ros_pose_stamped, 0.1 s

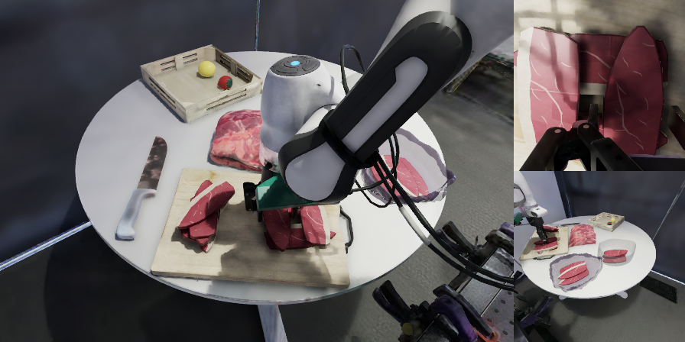R 524 188 41, 0 0 -100, 51 86 0, 69. Camera 227 501 606, 54 -46 -71, -62 -78 3
pose: {position: {x: 0.5241, y: 0.1875, z: 0.0405}, orientation: {x: -0.266, y: -0.964, z: 0.000, w: 0.002}}
gripper: {position: 0.0691}

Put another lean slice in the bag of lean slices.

pose: {position: {x: 0.5218, y: 0.1871, z: 0.0407}, orientation: {x: -0.262, y: -0.965, z: 0.000, w: 0.002}}
gripper: {position: 0.0282}
